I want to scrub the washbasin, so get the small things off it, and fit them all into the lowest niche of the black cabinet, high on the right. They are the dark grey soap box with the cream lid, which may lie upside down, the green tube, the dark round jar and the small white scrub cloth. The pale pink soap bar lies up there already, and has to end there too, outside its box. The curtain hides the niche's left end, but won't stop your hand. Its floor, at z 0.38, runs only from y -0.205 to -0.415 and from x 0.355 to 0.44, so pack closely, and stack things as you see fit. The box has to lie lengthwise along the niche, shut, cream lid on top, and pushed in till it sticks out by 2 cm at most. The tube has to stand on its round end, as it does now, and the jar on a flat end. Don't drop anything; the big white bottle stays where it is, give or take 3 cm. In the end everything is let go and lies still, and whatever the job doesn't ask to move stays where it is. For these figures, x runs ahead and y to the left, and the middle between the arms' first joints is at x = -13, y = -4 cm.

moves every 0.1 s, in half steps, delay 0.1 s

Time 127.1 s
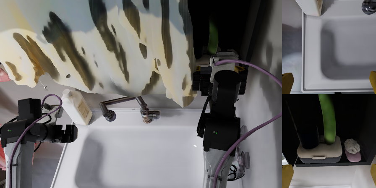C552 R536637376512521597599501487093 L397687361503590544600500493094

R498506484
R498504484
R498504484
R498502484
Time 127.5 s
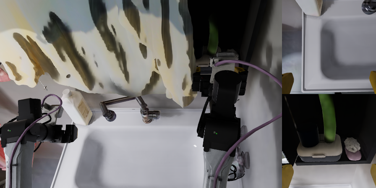C552 R536638376512522597599501487093 L397687361503590544600500493094

R498502488
R499504496
R501506502
R501508504
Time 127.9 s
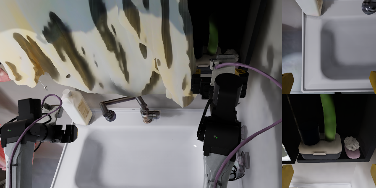C552 R535637374511522597599500488093 L397687361503590544600500493094

R501504504
hold
hold
hold
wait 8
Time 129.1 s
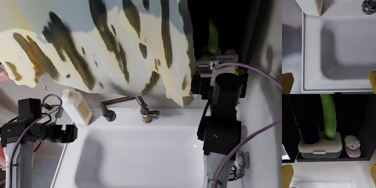C552 R536638374511523597599501488093 L397687361503590544600500493094

hold
hold
hold
hold
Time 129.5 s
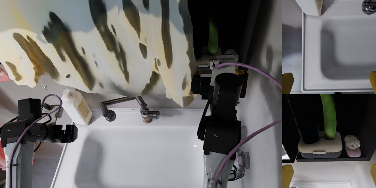C552 R536638374511523597599501488093 L397687361503590544600500493094

done
